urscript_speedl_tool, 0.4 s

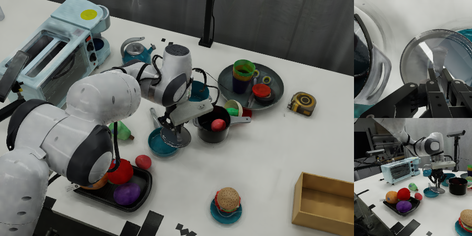R -12 1087 754, -2 99 -11, -88 -7 -47, 13. Camera 1139, -1 80 60, 100 1 0

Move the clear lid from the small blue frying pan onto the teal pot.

speedl(in_tool([0.000, 0.013, -0.031, 0.02, 0.00, 0.00]), a=5)
rq_move(255)
